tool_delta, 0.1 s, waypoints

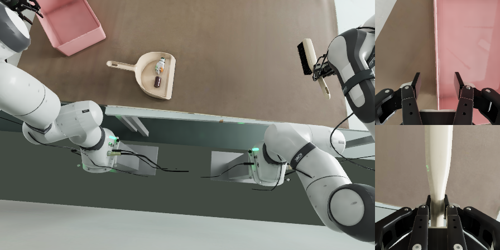R 517 740 390, -3 100 1, 99 3 11, 21. L -679 795 704, 11 99 7, 86 -13 50, 54. Camera 926, 1 97 26, 100 -1 0

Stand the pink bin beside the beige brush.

R498509495497498500479 L507506507498499500501
